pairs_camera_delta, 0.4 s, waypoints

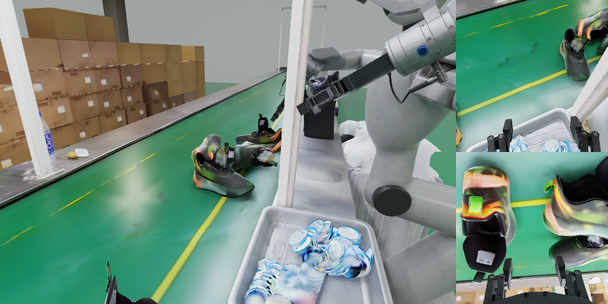R 213 -158 1219, -46 74 49, -40 32 -86, 53. L 156 -87 490, -63 35 70, 65 -26 72, 70. Camera 463, 0 -94 -34

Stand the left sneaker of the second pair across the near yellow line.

R: position x=-1 y=+20 z=-80 rotation rx=-8.6 ry=+4.1 rz=-2.4 grip=+1
